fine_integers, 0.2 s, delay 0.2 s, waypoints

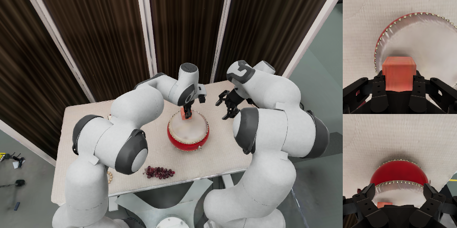R 512 -319 184, -9 52 -85, -99 -17 1, 85. L 532 -138 173, -1 1 -100, -100 -7 1, 38. Camera -84 -26 1106, 55 -3 -83, -9 -100 -2
51247,-31889,18350,-20852,17568,5981,8493,53229,-13824,17254,22927,-21464,-142,3793

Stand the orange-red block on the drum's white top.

51245,-31863,18369,-20814,17697,5931,8471,53228,-14264,16393,23016,-21373,-86,0
